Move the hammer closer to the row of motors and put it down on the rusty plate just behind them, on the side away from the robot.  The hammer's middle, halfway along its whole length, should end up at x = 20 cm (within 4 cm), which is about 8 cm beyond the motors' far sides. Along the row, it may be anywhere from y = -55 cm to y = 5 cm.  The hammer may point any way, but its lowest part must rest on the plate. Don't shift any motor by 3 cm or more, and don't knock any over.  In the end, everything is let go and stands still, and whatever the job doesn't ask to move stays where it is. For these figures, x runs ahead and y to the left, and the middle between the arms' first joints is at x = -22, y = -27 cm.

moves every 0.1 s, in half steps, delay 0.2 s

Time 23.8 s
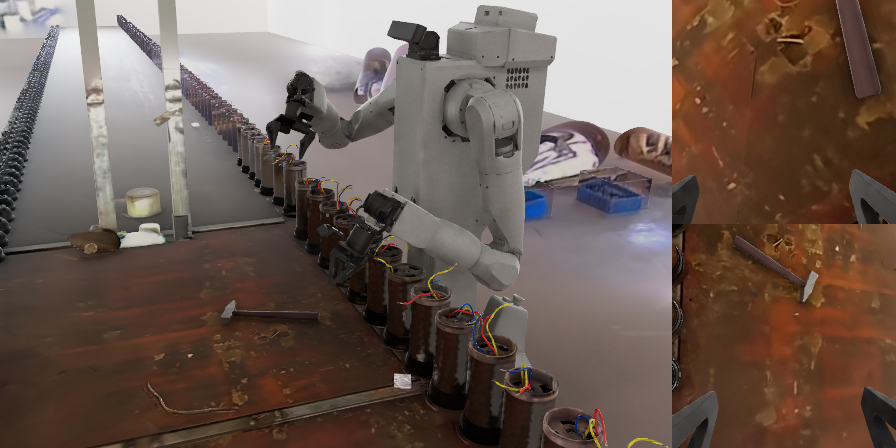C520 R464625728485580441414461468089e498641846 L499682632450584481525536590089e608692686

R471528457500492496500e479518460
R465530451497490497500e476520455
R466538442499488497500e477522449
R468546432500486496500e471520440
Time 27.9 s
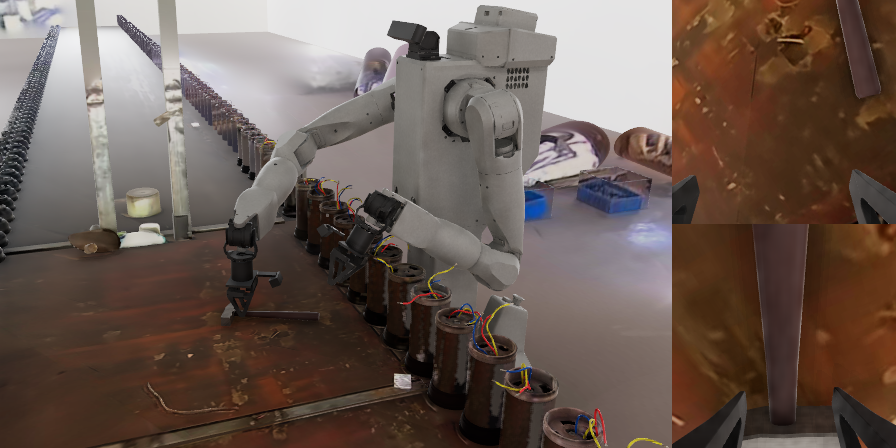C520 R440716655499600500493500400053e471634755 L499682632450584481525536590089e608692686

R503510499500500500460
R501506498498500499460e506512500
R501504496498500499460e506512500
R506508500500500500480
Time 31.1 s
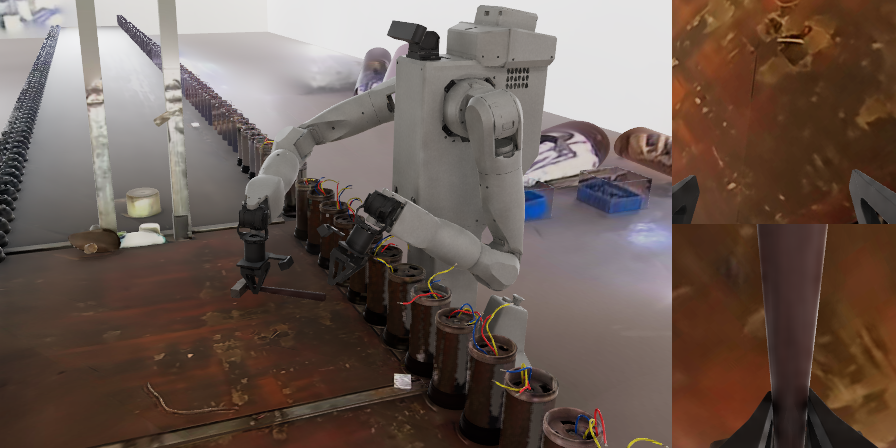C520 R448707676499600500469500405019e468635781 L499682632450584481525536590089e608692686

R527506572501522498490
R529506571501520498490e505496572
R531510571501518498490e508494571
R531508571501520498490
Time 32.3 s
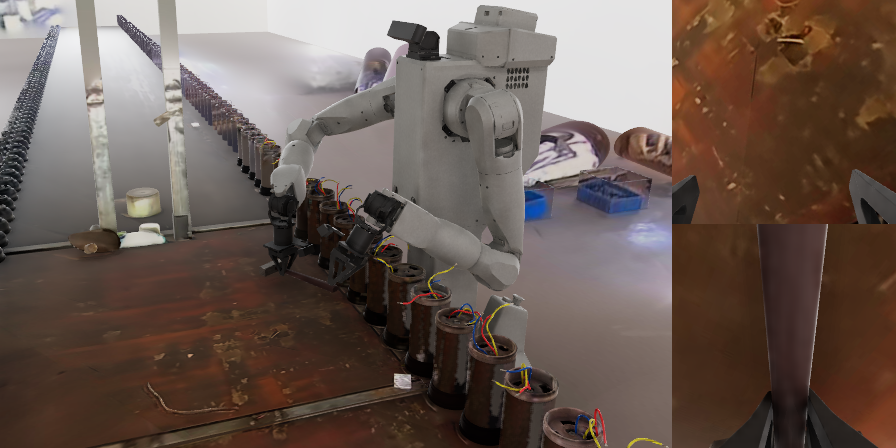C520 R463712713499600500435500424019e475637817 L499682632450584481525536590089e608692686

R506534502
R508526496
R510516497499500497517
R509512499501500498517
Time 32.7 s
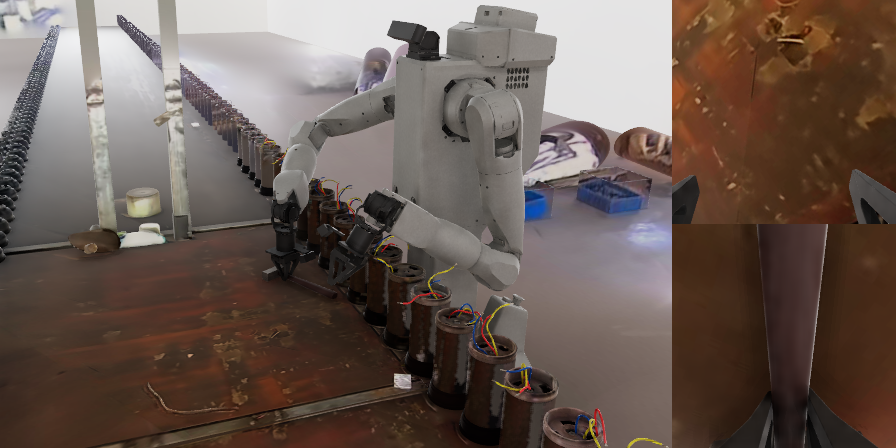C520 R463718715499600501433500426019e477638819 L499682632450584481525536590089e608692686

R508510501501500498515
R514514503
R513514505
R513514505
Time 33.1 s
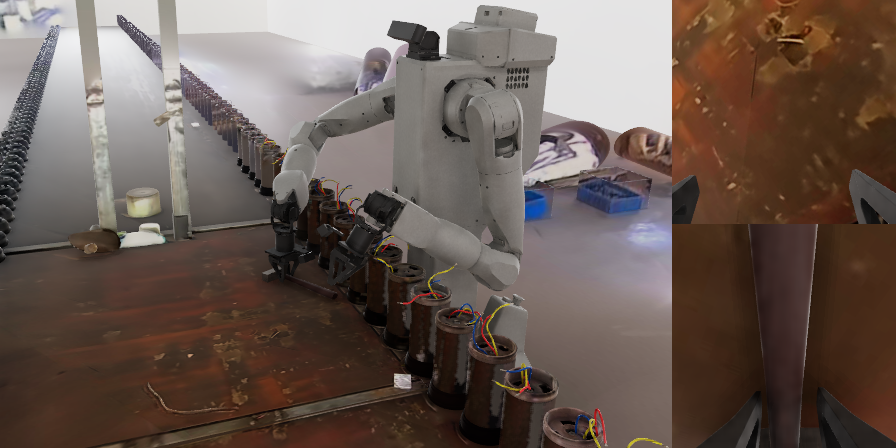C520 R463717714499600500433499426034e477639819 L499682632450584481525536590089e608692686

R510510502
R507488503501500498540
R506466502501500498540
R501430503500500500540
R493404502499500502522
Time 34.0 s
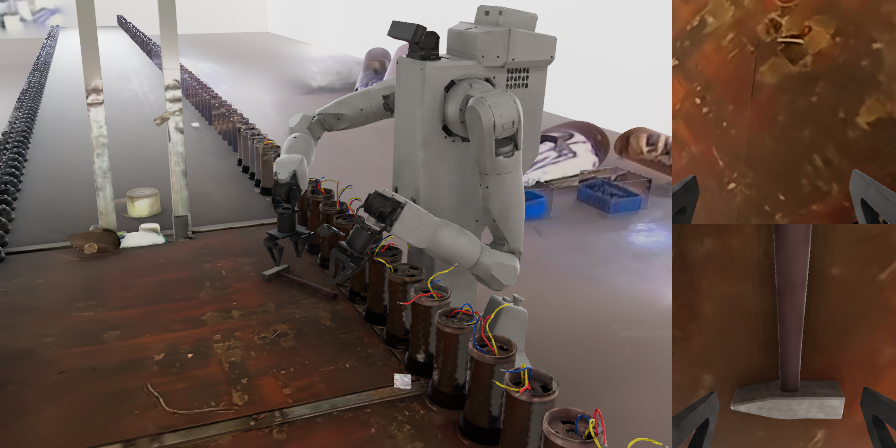C520 R464698714500600500434500425088e474632820 L499682632450584481525536590089e608692686

R500502506
R502506507
R500504506
R500504506
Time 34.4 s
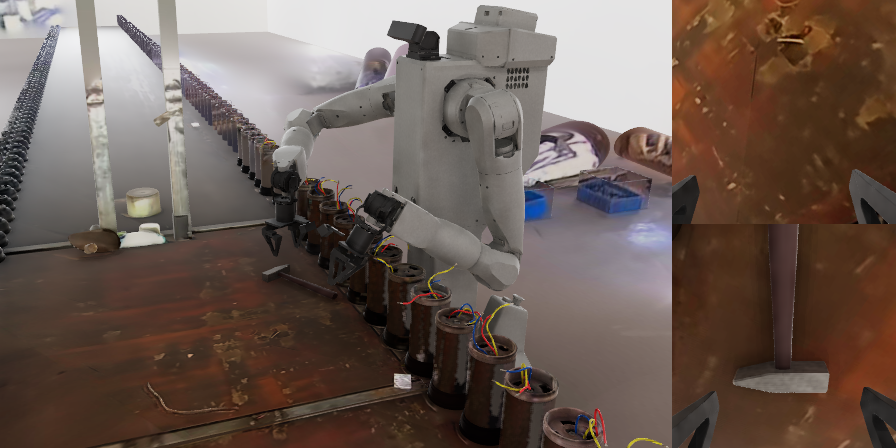C520 R464694713499600500434499425088e473629821 L499682632450584481525536590089e608692686

R500504504
hold
hold
hold
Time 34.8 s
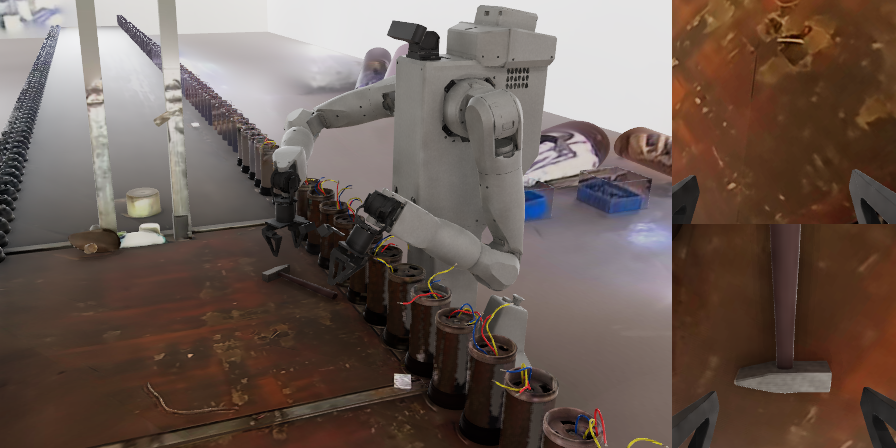C520 R464695714499600500434500425088e473629821 L499682632450584481525536590089e608692686

hold
hold
hold
hold
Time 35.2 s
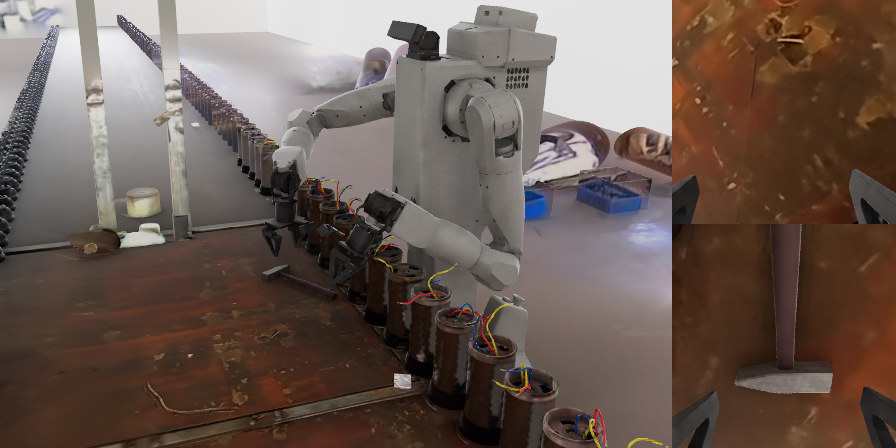C520 R464695714499600500434500425088e473629821 L499682632450584481525536590089e608692686

hold
hold
hold
hold
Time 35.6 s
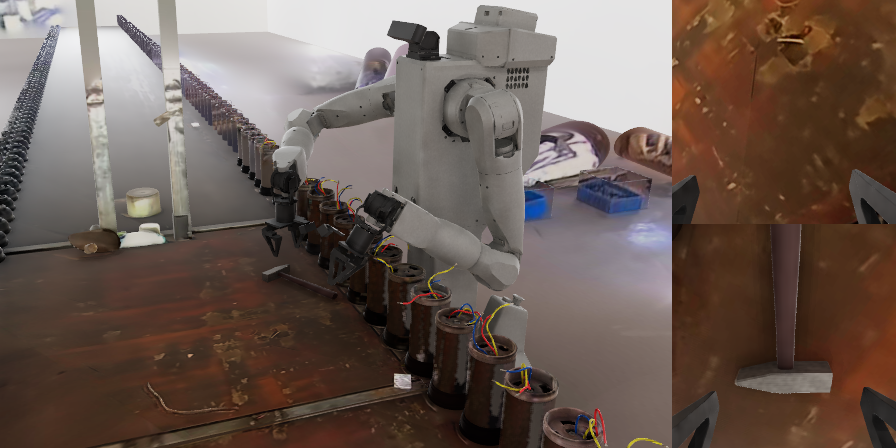C520 R464695714499600500434500425088e473629821 L499682632450584481525536590089e608692686

hold
hold
hold
hold
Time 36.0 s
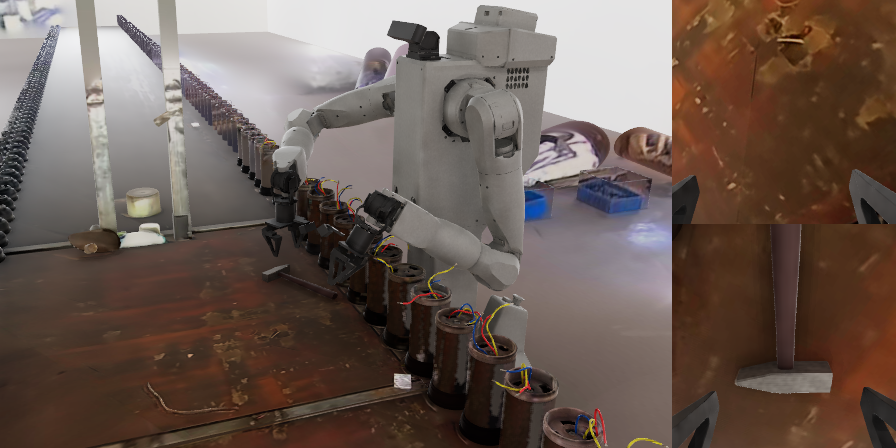C520 R464695714499600500434500425088e473629821 L499682632450584481525536590089e608692686

done
